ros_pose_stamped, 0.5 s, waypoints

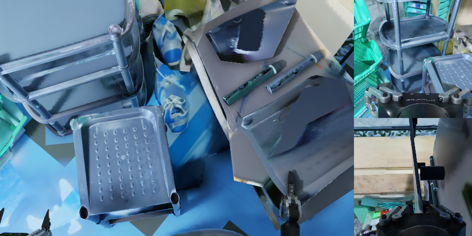R 238 -318 114, 96 -29 0, 0 0 -100, 16. L 298 335 206, 79 -20 -58, -26 -97 -2, 103. Camera 114 14 1260, 29 -7 -95, -23 -97 0
right_pose: {position: {x: 0.2383, y: -0.3180, z: 0.1138}, orientation: {x: -0.420, y: 0.569, z: -0.567, w: 0.422}}
right_gripper: {position: 0.0165}
left_pose: {position: {x: 0.2984, y: 0.3352, z: 0.2064}, orientation: {x: 0.880, y: -0.119, z: 0.458, w: 0.049}}
left_gripper: {position: 0.1034}

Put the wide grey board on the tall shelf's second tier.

right_pose: {position: {x: 0.2805, y: -0.3248, z: 0.1602}, orientation: {x: -0.532, y: 0.464, z: -0.468, w: 0.532}}
right_gripper: {position: 0.0000}
